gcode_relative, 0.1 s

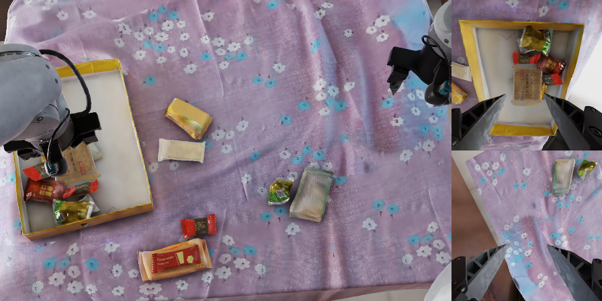R 294 -444 157, 0 0 -100, 71 71 0, 65. L 495 113 107, 17 2 -98, 14 99 5, 65. Camera 100 2 825, 34 -17 -93, -44 -90 0

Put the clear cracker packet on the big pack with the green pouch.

T1 G91 G1 X0.0 Y0.0 Z0.0 A0.0 B0.0 C0.0 S65.3
T2 G91 G1 X0.6 Y0.4 Z-0.1 A0.0 B0.0 C0.0 S65.8
